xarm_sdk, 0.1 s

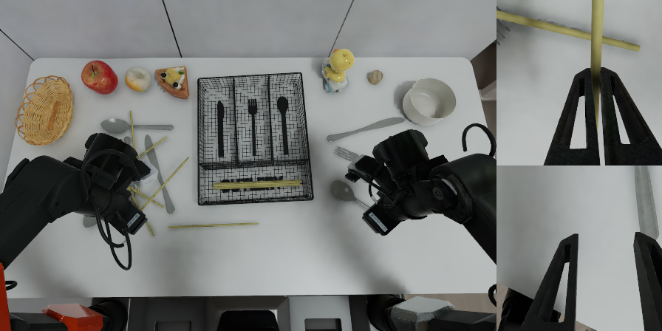R 220 -266 97, 0 0 -100, 63 -78 0, 26. L 226 229 74, -4 -9 -100, -65 -75 9, 3. Camera 147 1 699, 27 -1 -96, -2 -100 1
right.set_servo_cartesian([220.1, -265.6, 97.3, 179.8, 0.1, 38.9])
right.set_gripper_position(240)
left.set_servo_cartesian([225.8, 228.6, 74.3, 174.6, -1.4, -40.9])
left.set_gripper_position(31)

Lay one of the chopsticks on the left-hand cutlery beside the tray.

right.set_servo_cartesian([220.2, -265.5, 97.2, 179.8, 0.1, 38.9])
right.set_gripper_position(241)
left.set_servo_cartesian([219.4, 208.4, 76.3, 178.1, -2.1, -50.5])
left.set_gripper_position(0)
